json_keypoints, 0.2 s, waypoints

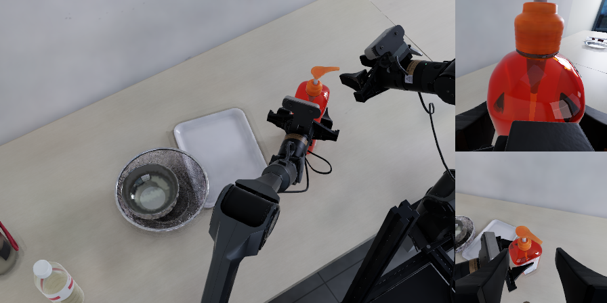R 269 -221 335, 80 23 -56, 27 -96 -1, 61. L 334 -178 150, 62 -74 -27, -77 -64 0, 72. Camera -205 355 1194, 44 -25 -86, -51 -86 -1
{"right": {"points": [172.7, -248.0, 401.8, 257.8, -181.5, 335.7, 279.5, -259.7, 334.7]}, "left": {"points": [260.4, -89.6, 182.6, 298.9, -207.8, 150.1, 369.7, -149.0, 150.3]}}

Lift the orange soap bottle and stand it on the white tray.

{"right": {"points": [189.2, -239.3, 427.7, 269.7, -172.6, 356.5, 293.1, -249.2, 356.2]}, "left": {"points": [258.9, -90.1, 183.2, 305.2, -202.3, 151.1, 361.6, -155.1, 151.8]}}
